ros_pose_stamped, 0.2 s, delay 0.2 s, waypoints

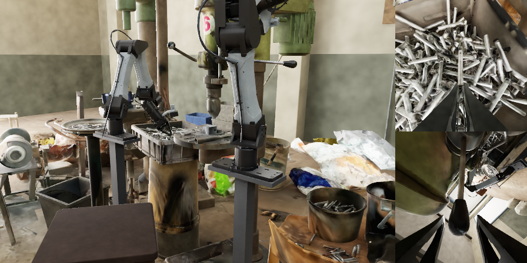R 196 -128 634, 15 97 -20, -75 -2 -66, 58. L 349 360 117, 41 -42 -81, -71 -71 1, 10. Camera -733 -772 486, 73 64 -22, 66 -75 0
right_pose: {position: {x: 0.1956, y: -0.1277, z: 0.6337}, orientation: {x: -0.683, y: 0.365, z: 0.211, w: 0.596}}
right_gripper: {position: 0.0576}
left_pose: {position: {x: 0.3489, y: 0.3601, z: 0.1170}, orientation: {x: 0.880, y: -0.361, z: 0.284, w: 0.122}}
left_gripper: {position: 0.0100}

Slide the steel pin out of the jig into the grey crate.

right_pose: {position: {x: 0.1961, y: -0.1279, z: 0.6333}, orientation: {x: -0.683, y: 0.365, z: 0.215, w: 0.595}}
right_gripper: {position: 0.0589}
left_pose: {position: {x: 0.3486, y: 0.3605, z: 0.1165}, orientation: {x: 0.880, y: -0.362, z: 0.283, w: 0.121}}
left_gripper: {position: 0.0222}
